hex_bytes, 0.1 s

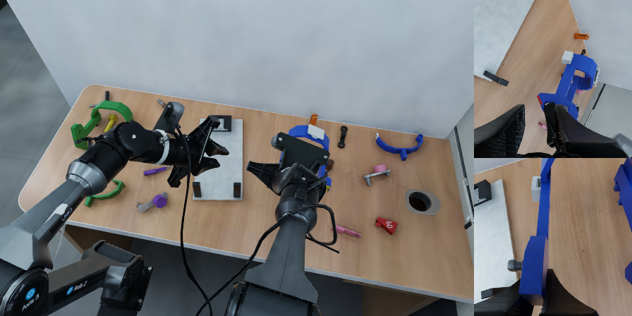R 99 690 426, -5 81 58, 92 26 -28, 10. L -35 611 429, 66 66 35, 53 -74 41, 28. Camera 807, 1 82 57, 100 -1 0

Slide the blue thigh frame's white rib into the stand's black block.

83B7D479682A8128AEFFF7F280381C80F7E07CCB53
